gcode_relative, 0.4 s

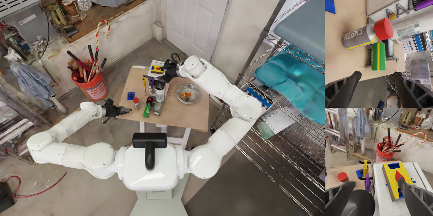R 532 -15 312, 34 70 -62, 93 -36 10, 64. L 373 183 105, 25 -84 -49, -13 -53 84, 55. Camera -152 -43 1199, 45 0 -89, 2 -100 0

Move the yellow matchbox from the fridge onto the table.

T1 G91 G1 X40.9 Y-34.5 Z2.3 A-0.7 B5.6 C12.6 S63.9
T2 G91 G1 X0.0 Y0.0 Z0.0 A0.0 B0.0 C0.0 S56.0
